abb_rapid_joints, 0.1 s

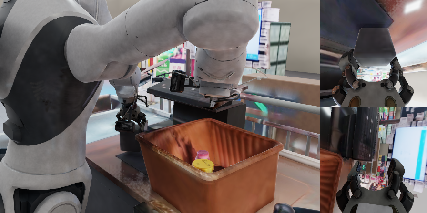R joints -84 21 72 -131 -84 14 -4, 429 -203 314, 73 64 -24, 23 10 97, 82. L joints -36 -87 45 -115 32 -30 -43, 313 73 91, 22 14 -97, -55 83 0, 95. Camera -317 -750 483, 66 70 -27, 72 -69 -1
T_ROB_R: MoveAbsJ [-83.8,20.5,71.7,-130.9,-84.1,14.0,-4.2], vmax, fine, tool0;
T_ROB_R: g_MoveTo 82.5;
T_ROB_L: MoveAbsJ [-35.8,-87.5,45.1,-114.9,32.0,-30.1,-42.5], vmax, fine, tool0;
T_ROB_L: g_MoveTo 94.6;

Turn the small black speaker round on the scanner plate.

T_ROB_R: g_MoveTo 83.2;
T_ROB_L: MoveAbsJ [-35.1,-86.4,44.9,-114.6,23.5,-26.3,-47.4], vmax, fine, tool0;
T_ROB_L: g_MoveTo 53.7;
